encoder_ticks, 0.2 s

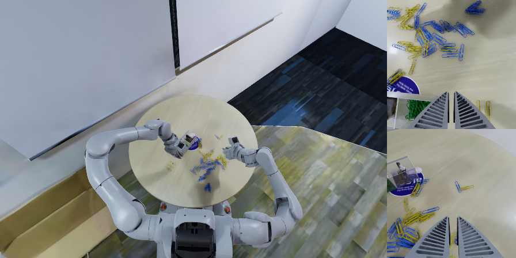R joints -52 -48 -11 -121 102 -76 -48, 548 -181 84, 56 25 -79, 39 -92 -1, 14. L joints -45 46 130 -108 -32 15 -52, 484 104 86, 1 -24 -97, -87 48 -13, 9. Camera -142 0 1317, 56 2 -83, 4 -100 0
1457,1500,1925,669,3204,1179,1504,14,1539,2570,3529,823,1687,2215,1457,9

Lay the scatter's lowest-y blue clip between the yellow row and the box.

1636,1511,1778,809,3161,1143,1583,15,1523,2637,3545,784,1715,2226,1435,10
